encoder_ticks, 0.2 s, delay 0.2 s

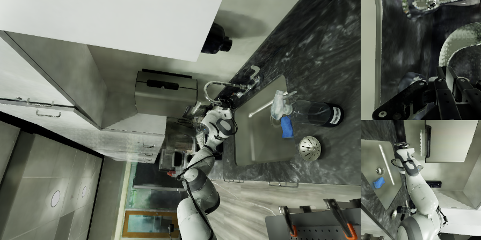R joints 40 83 -40 -55 55 178 88, 899 233 69, 81 4 -58, 58 -8 81, 11. Camera 130 -600 555, 54 83 -14, 2 -18 -98
2501,2990,1593,1420,2676,4068,3048,11

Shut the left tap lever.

2510,2966,1614,1383,2681,4087,3019,10
